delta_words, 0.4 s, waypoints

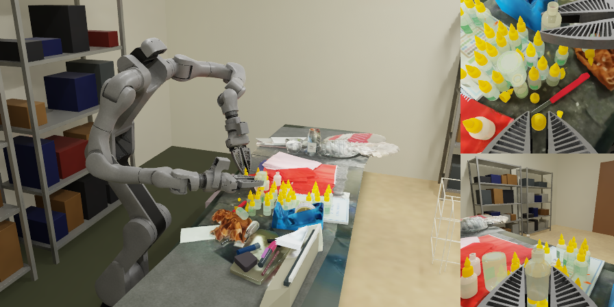R 114 714 1629, 91 17 38, 38 0 -92, 29. L 66 727 1770, 23 87 -44, -89 1 -45, 19. Camera 850, 0 34 94, 100 0 0

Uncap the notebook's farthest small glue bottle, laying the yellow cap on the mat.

R right 0 tipaway 0 close 29 L left 8 down 48 away 19 ccw 2 tipleft 1 close 19
